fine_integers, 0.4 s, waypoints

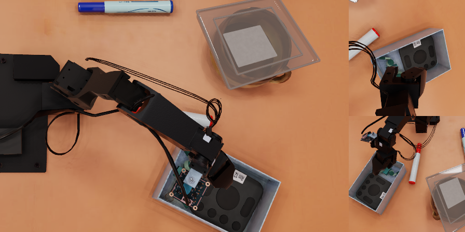R 156 -107 74, 26 -19 -95, 62 -72 32, 34. Camera -23 -113 704, 21 12 -97, 98 -5 20
15637,-10713,7438,26690,10062,2644,3361

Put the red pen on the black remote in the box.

11586,-3610,6047,30422,-179,3597,3502
